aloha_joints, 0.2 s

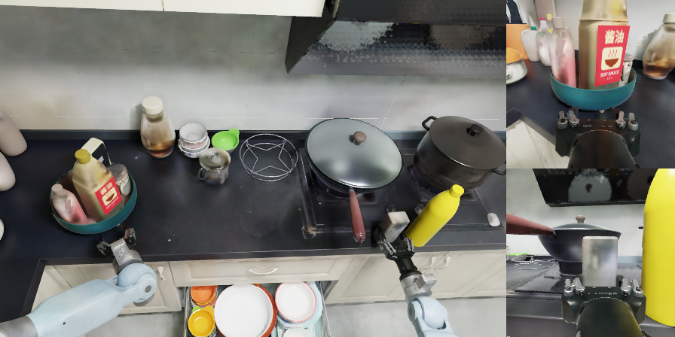R joints -143 10 101 92 89 14 -11, 579 -578 65, 100 8 -1, 8 -100 0, 64. L joints 93 46 -61 -119 -144 -22 -68, 587 350 58, 77 46 -44, 51 -86 0, 68. Camera 1 2 1070, 64 -10 -76, -6 -100 7
[1.625, 0.809, -1.068, -2.075, -2.522, -0.377, -1.190, 0.65, -2.488, 0.170, 1.763, 1.605, 1.548, 0.244, -0.189, 0.61]

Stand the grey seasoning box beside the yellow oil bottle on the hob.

[1.620, 0.822, -1.051, -2.074, -2.532, -0.388, -1.179, 0.66, -2.487, 0.170, 1.764, 1.609, 1.550, 0.247, -0.190, 0.21]
